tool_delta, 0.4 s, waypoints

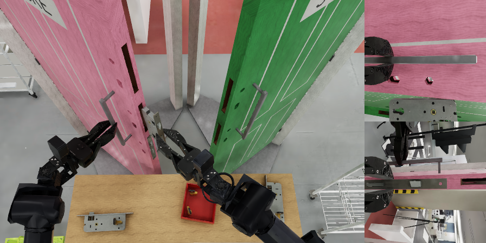R -68 824 363, -66 11 74, 74 0 67, 20. L -235 875 422, 61 17 77, 78 0 -62, 14. Camera 1148, 0 90 44, 100 0 0

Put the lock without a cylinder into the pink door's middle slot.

R500499508500500500480 L500500500500500500486
